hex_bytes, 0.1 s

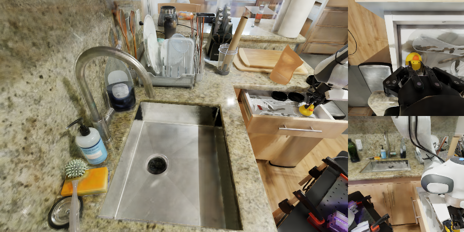R 769 583 717, 1 99 15, -100 -1 10, 33. Camera 680, 2 68 73, 100 -2 0

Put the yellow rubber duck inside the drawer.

7FE7FF80580080080053D
